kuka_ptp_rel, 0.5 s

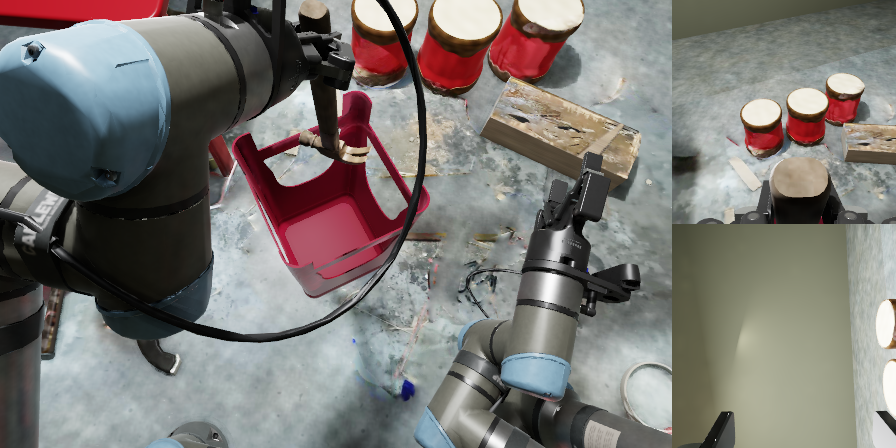R joints -36 -62 -137 33 18 77, 445 -355 536, 94 -35 6, 6 -2 -100, 88. L joints -102 -82 -64 -70 81 7, 492 15 734, 74 -34 -57, -42 -91 0, 33. Camera 150 -4 1080, 36 0 -93, 0 -100 0

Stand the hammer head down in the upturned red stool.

L: PTP_REL {A1 -1.96, A2 -5.53, A3 -15.15, A4 8.18, A5 3.15, A6 -0.26}
L: GRIP(0.4)
